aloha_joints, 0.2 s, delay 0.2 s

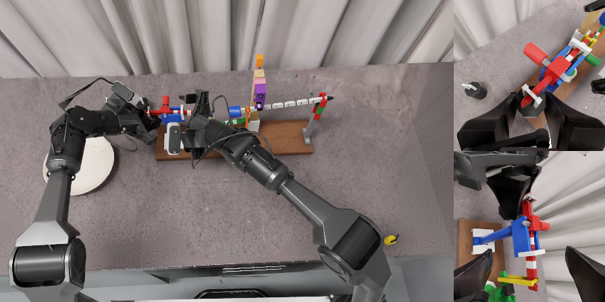R joints 46 110 -104 -5 26 -53, 431 103 195, 66 57 -48, 65 -11 75, 90. L joints 4 98 -90 -39 57 59, 448 193 156, 50 -49 -71, -69 -72 0, 34. Camera 2 9 852, 45 -1 -89, -3 -100 0
[0.068, 1.719, -1.565, -0.678, 0.993, 1.034, 0.34, 0.795, 1.918, -1.811, -0.089, 0.455, -0.933, 0.90]

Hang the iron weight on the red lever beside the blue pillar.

[0.071, 1.723, -1.524, -0.703, 0.961, 1.076, 0.00, 0.795, 1.918, -1.811, -0.090, 0.455, -0.933, 0.90]
